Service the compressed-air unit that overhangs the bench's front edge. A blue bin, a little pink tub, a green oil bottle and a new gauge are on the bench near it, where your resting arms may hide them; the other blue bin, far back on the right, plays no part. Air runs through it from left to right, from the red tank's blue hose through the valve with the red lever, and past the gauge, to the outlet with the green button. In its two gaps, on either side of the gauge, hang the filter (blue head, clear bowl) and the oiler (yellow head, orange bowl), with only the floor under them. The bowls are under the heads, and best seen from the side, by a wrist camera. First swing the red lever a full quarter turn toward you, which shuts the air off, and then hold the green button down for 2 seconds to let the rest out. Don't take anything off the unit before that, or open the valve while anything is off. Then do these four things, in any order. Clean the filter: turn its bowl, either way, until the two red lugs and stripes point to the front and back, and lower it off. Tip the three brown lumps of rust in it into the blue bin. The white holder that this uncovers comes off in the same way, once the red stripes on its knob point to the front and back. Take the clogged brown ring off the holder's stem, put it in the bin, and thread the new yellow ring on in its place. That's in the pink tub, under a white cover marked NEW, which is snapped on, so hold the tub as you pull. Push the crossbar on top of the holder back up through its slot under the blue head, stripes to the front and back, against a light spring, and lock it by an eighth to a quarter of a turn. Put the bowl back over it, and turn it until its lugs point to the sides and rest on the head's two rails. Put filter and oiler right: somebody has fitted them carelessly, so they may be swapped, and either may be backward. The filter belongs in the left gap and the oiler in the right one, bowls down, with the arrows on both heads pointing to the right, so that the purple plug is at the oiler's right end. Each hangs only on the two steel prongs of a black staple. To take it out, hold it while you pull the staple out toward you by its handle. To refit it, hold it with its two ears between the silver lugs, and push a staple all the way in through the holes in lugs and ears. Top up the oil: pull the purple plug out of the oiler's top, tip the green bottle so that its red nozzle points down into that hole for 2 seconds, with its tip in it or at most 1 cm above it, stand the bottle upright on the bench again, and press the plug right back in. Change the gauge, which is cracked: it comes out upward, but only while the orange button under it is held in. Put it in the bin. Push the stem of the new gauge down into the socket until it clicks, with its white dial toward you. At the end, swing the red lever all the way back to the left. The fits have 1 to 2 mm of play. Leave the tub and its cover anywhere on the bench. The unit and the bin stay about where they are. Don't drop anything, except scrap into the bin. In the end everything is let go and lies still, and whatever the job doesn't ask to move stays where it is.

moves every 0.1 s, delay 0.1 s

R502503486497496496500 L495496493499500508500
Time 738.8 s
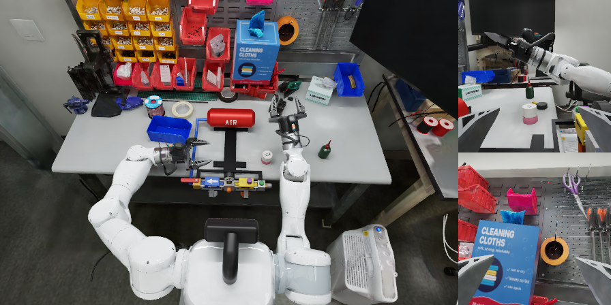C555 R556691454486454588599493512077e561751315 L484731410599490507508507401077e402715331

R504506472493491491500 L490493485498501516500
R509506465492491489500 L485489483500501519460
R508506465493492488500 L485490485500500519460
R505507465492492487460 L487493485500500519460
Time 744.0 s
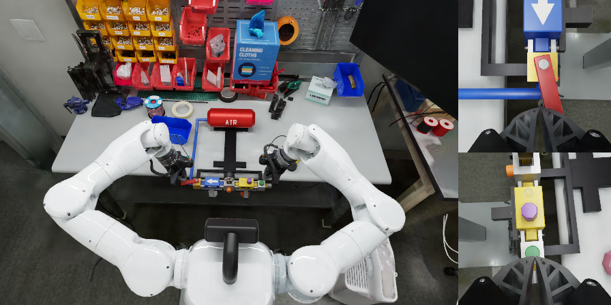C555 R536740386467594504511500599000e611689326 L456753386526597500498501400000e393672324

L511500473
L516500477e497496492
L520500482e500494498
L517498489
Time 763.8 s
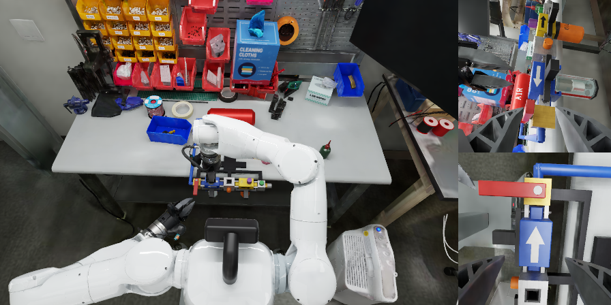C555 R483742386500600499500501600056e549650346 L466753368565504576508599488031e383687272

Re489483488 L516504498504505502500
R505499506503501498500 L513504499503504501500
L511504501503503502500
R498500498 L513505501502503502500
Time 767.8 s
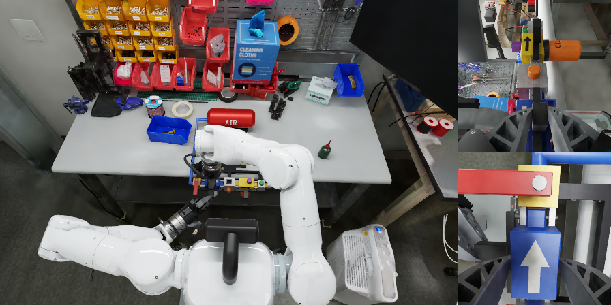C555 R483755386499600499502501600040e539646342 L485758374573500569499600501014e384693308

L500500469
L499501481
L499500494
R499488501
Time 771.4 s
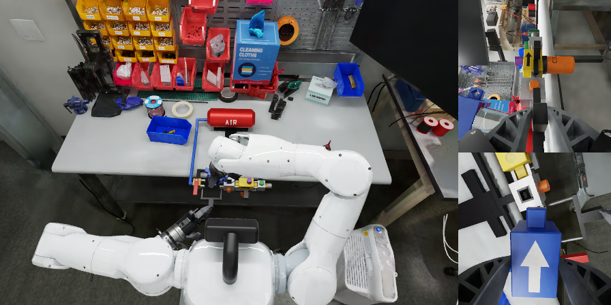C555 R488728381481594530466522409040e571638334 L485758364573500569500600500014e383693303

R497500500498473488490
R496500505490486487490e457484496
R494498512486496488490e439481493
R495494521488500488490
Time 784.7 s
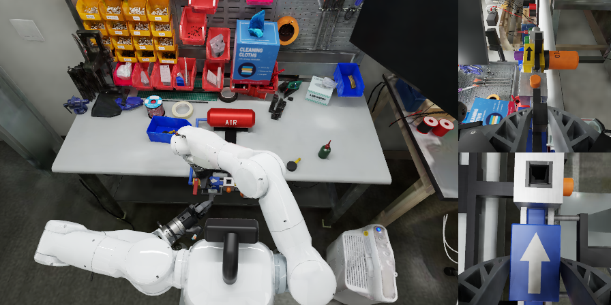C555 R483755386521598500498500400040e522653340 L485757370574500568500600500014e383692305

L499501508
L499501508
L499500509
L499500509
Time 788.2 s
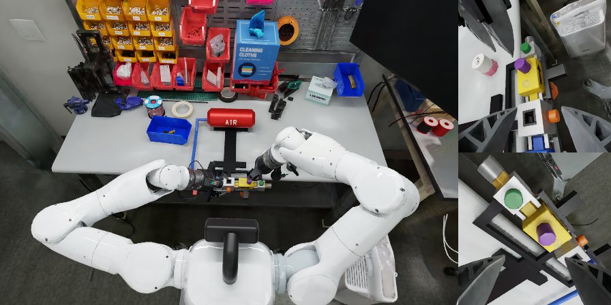C555 R527740389461591517431484430056e593637318 L501740378564571529488546412043e387681315

R535497502500517510500 L528498506485498507500
R534497502500516510500 L526500509485497507500
R534497502499517510500 L525501510484496506500
R534497503500517510500 L524501512484495506500
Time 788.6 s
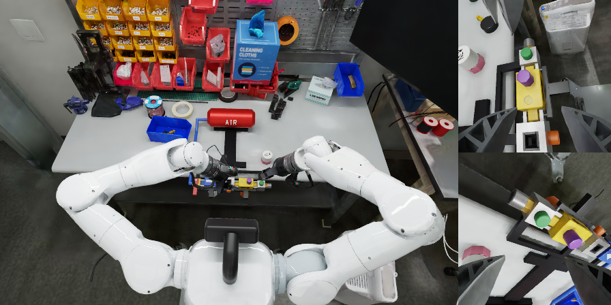C555 R541738390454585527419473448056e606643306 L510740381555582514491523403043e400675334

R535497503500517510500 L523502513485495506500
R534497503500517510500 L523503513485495506500
R534496503500517510500 L515503507491498504500
R534496502499517510500 L507503502
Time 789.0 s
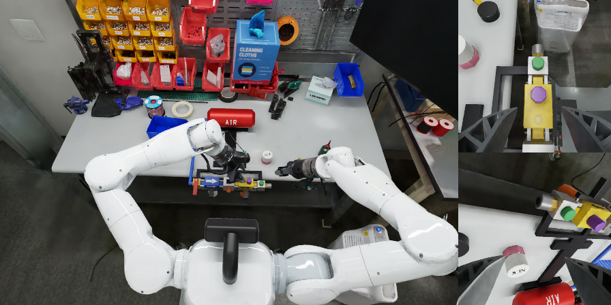C555 R555737391451578539413461468056e615652293 L518740386547588500498501400043e414670346

R534496502500517509500 L501502499e504489499
R536497504500517509500 Le503487498
R535497503500517510500
R536497503500517510500
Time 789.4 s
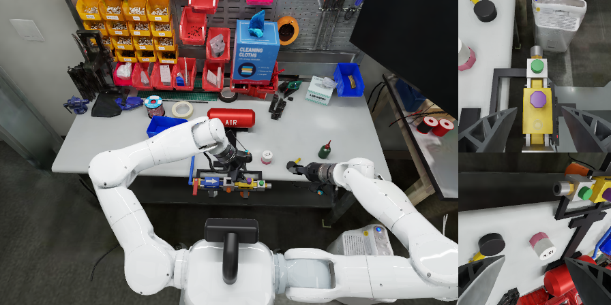C555 R569736392451571551415449489056e617655283 L519740386547588499498500400043e417667347

R523498501490524515500
R509500500480530522500 Le503489498
R502503498478529523500 Le503487497
R501503499478529523500 L500498502
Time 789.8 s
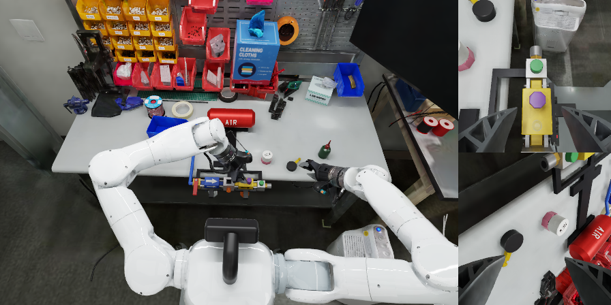C555 R576734392453567557436429530056e615651280 L519741386546589498498499400043e418666347

R502503499478530523500e485477513
R502503498478529523500e484477514
R502506497477529523500
R501505498477529524500 Le503489497
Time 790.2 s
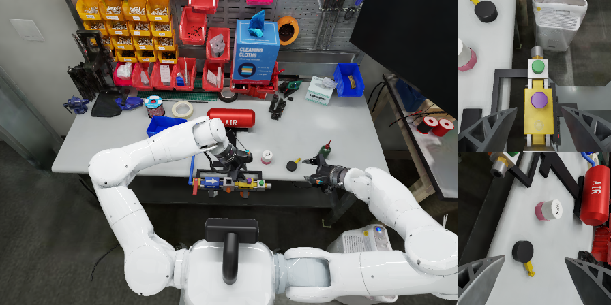C555 R576734393453566558488430571056e610643284 L519740386546589499498500400043e418664347

R500504498477529524500 Le503488497
R501503498477529523500
R511507505488521519520
R521510512500513514520
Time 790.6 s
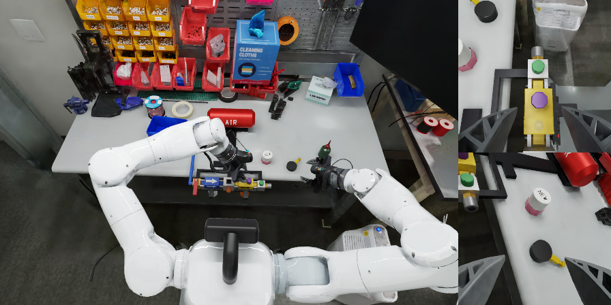C555 R577735393453567558542459581060e608641286 L519740386546589499498500400043e419662346

R528514515502513513511e515521507
R528513517502513513500e514521508
R528514517502512513500 Le503490497
R528514516503512513500 Le503490497
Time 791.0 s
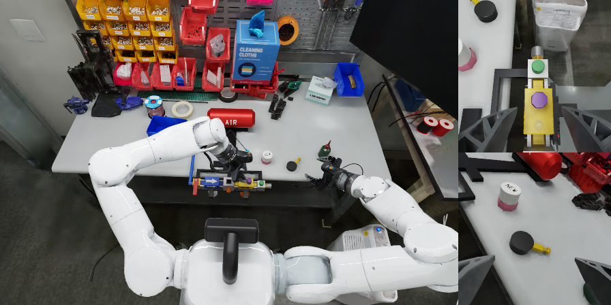C555 R587739399453555569563467570075e614650288 L519741386546589499498500400043e419661346

R528513516503513513500
R528513516502513514500
R528512517502512514500
R527512517503512513500
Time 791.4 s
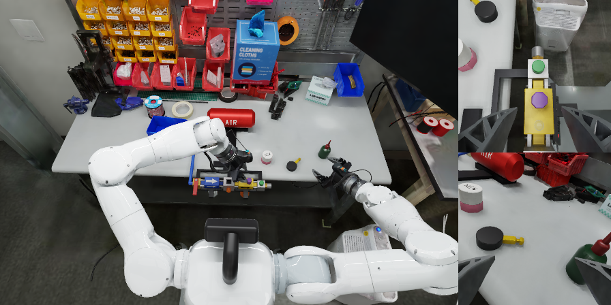C555 R599744406457543579580478555075e620663288 L519740386546589499498500400043e420660346

R525510516503511512500
R521508514503510510500e505525501
R517506511502508508500e503520501 Le502493498
R508504506501504505500 Le502493498
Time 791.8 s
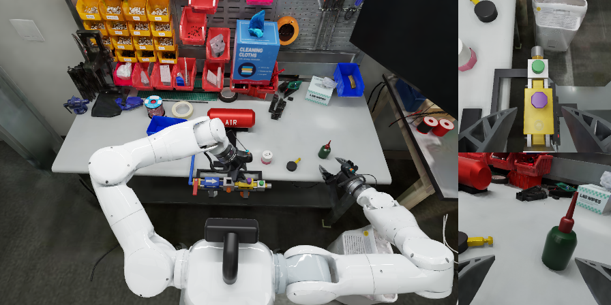C555 R609748412464533587590490541075e623675288 L519741386546589499498500400043e420659346

R506503505501503504500
R507501506501504504500
R508502506501504504500
R507502505501503504500
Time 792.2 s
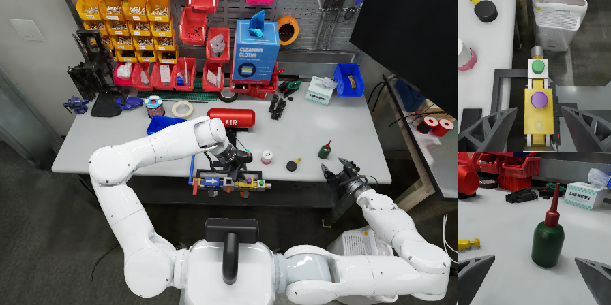C555 R612750414467530590593494536075e624680287 L519740386546589499498500400043e420658345

R506502504501503504500
R505501504501502503500
R505501505501502503500
R505500505501502503500
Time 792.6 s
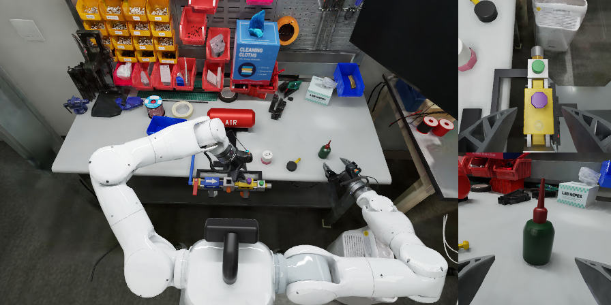C555 R615751415469527591595498532075e624684286 L519740386546589499498500400043e420658345

R502499503
R500498501 Le501495498
R499498501 Le501495498
R499498501
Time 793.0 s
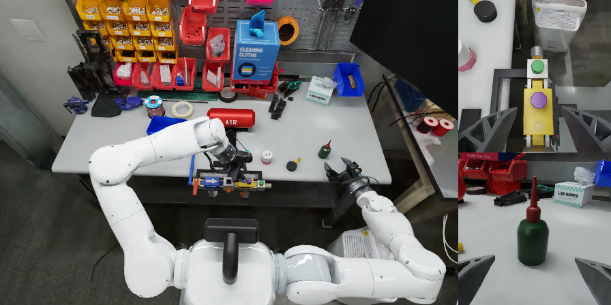C555 R616751416470526592595500531075e624687286 L519741386546589499498500400043e421657345

R499498500
R498498500
hold
hold
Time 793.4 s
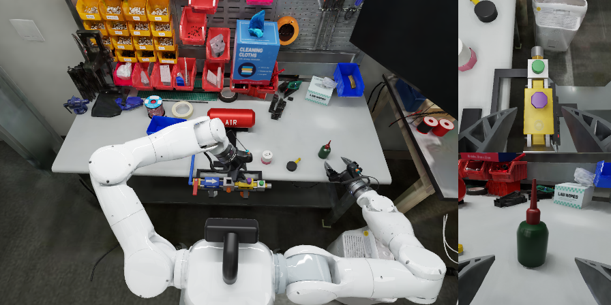C555 R616751416470526592595500531075e624688286 L519740386546589499498500400043e421657345

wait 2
R494503512 L504509499
R490507523 L508517499
R495499519 L506515496
R498494519502502501500 L506514496499502500500
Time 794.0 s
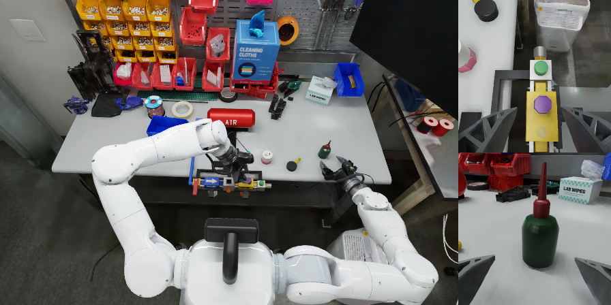C555 R613754421469527591595500532075e624697285 L521744386546589500498501400043e422658346

R497500519 L507514498
R496501518 L506515498
R499499511 L504510498
R499501509 L502504498499500500460
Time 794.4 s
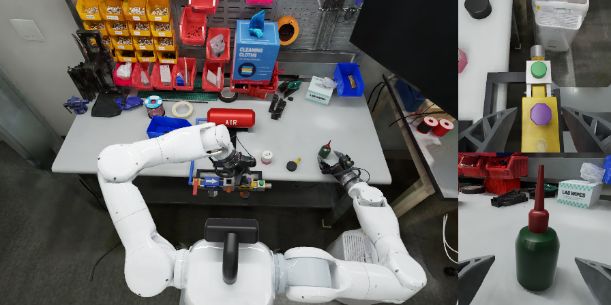C555 R611754427470526592595500531075e622706287 L523748386546589499496501400043e424660348

R498503509 L500501499499500500460
R497503509 L500501499499500500472
R498502508 L500501499500500500482
R499502507 L500501499500500500482
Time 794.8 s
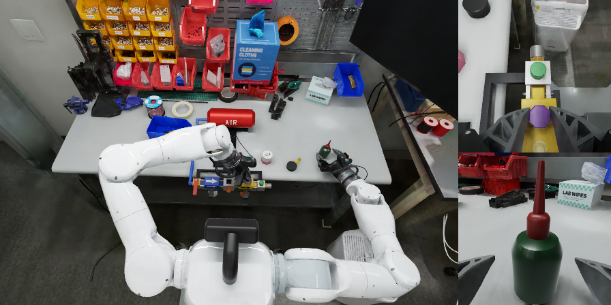C555 R610755431470526592595500531075e620710289 L523749386547588498497500400019e424660349

R499503507 L500501499500501500482
R498503507e495512504
R499502504e496509502
R501499502501501501460
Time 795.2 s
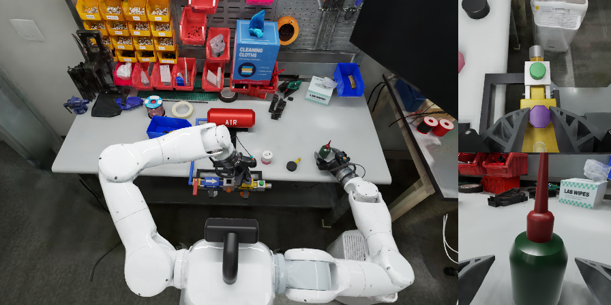C555 R609756433470526592595500531075e619714291 L524749386547588498496500400019e424660349

R502500501500501500460
R501501500500500500460
R501501500500500500460
R501500500500500499460
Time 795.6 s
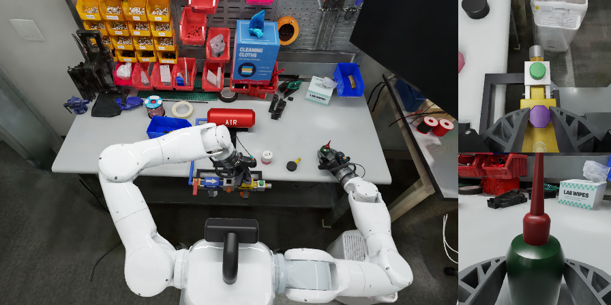C555 R609756433470526592595501531044e619714291 L524749386547588498496500400019e424660349

R501500500500500499460
hold
R498487499 L499493500
R494474497501500500490 L499485500
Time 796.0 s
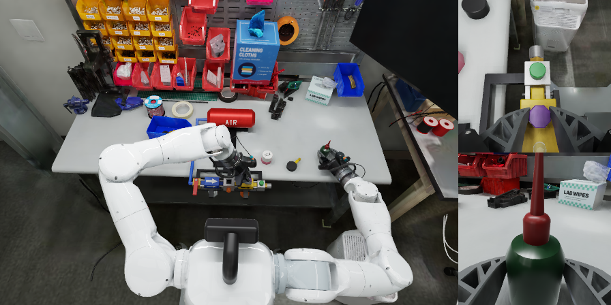C555 R610755433470526592595500531044e619714291 L523749385547588498496500400019e424660348

R482474492503498501490 L493474501
R472486487503497502490 L487467501
R467493484502496502490 L475478502
R467493484502496501490 L468490504
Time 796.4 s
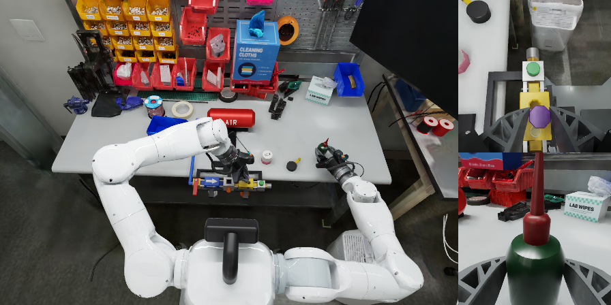C555 R602747430468522592595501532044e621708287 L519741385546589497495499400019e421657345

R467492485503497501490e502493489 L463496503
R467492484503497502490e502495490 L464494503
R467491484503496502490 L465494503
R468491484503496501490 L465494503
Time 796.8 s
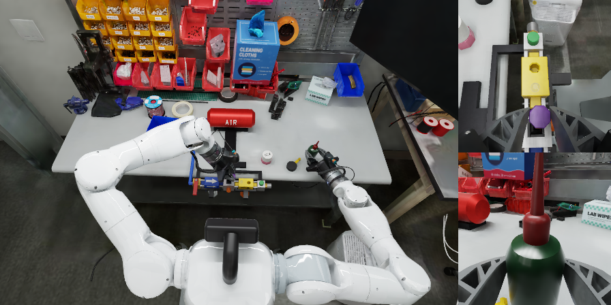C555 R590743425464518592593501536044e622703283 L505741385546589497495499400019e412657339

R468491484503497502490 L465495502
R467493484502497502490 L465495502
R467493484502496502490e501494496 L480495502
R467491484503496502490e500498496 L495495503
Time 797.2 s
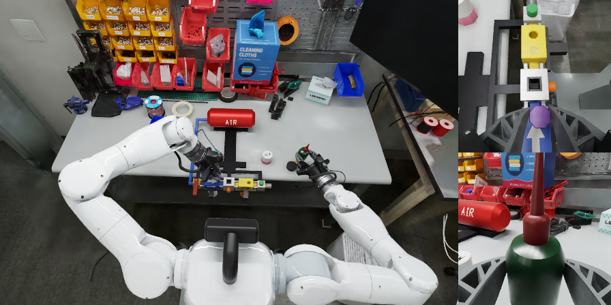C555 R579740420461514591592501539044e624698283 L492741385546589497495499400019e405658333

R468490485503497502490 L501495502
R467491484503497502490 L501496501
R467491484503497502490 L501496502
R468491484503497502490 L501496502
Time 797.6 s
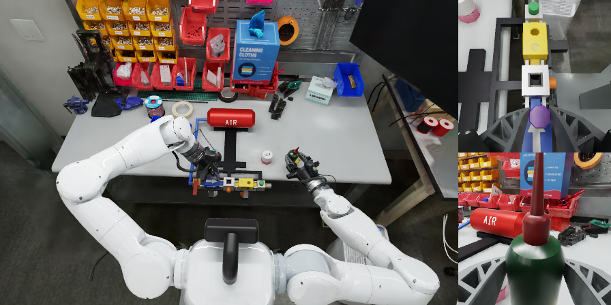C555 R565736414457508590590501543044e624697281 L490740386546589497496499400019e404658332

R468490484503497502490 L501497501
R467491484503496502490 L501498501
R467491484503496502490e497517493
R468490485503497502490
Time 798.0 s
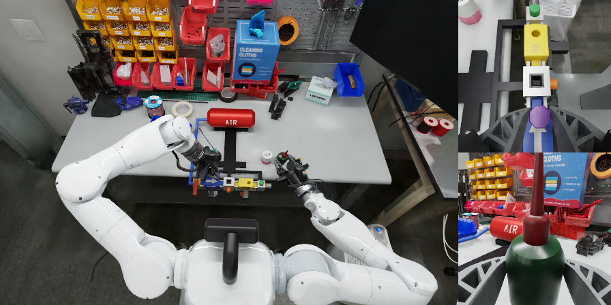C555 R552733408453504588588500547044e623700280 L490739386546589498496500400019e404658332

R468489485503497503490
R468489485503497503490
R468490485503497502490
R468490484503497502490
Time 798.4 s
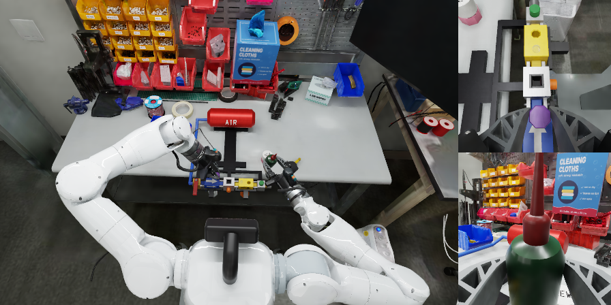C555 R539729402449499586586500551044e621707278 L491739386546589498496500400019e404658332

R481493490502498502490
R483494491501498502490
R481494491502498501490
R479493490502498502490e492518496
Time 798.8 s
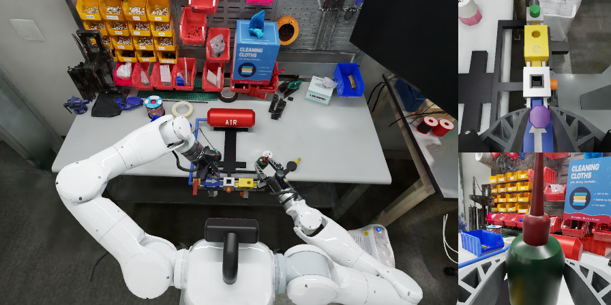C555 R531726398447495585585500553044e619713277 L491739386546589498496500400019e404658332

R488495494e494512496
R491496495
R490496495501499500490
R489496494
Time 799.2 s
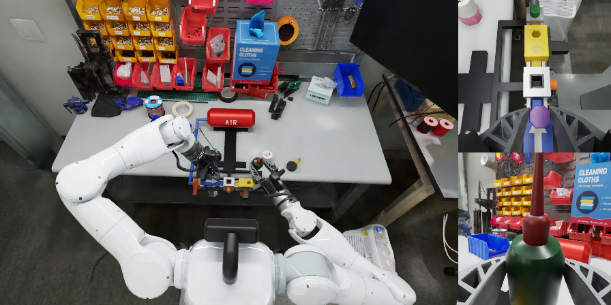C555 R526725396446493584584500554044e617717276 L491739386546589498496500400019e404658332

R491496496501499501490
R492497496
R492497496501499501490
R492497496
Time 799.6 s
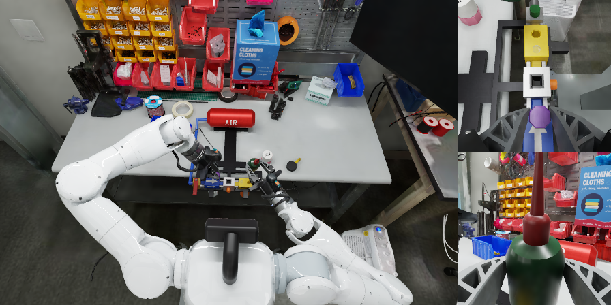C555 R523724395445492583584500555044e616719276 L491739386547589498496500400019e404658332

R492497496
R495498497513501483490
R498498498525503466490
R500501500527504461490
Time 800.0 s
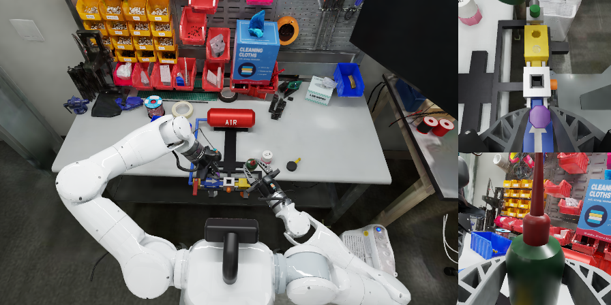C555 R520723394445491583582477552044e616720277 L491739386547589498496500400019e404658332

R499501500527504461490e502496503
R499500500528504461490e502497502
R500500500528504462490
R500500500527504462490
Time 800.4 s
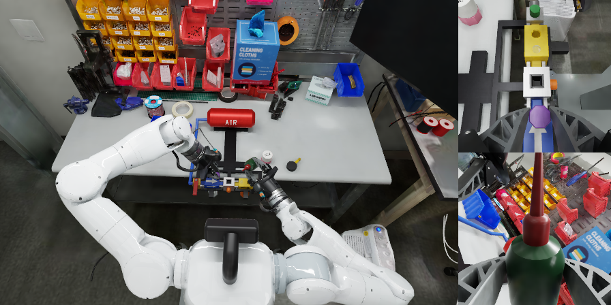C555 R520723394444491583551417525044e618717279 L491739386546589498496500400019e404658332

R500501500527505461490
R499501499527504461490
R498500499527504461490e502495503
R499500500528504461490e501497502
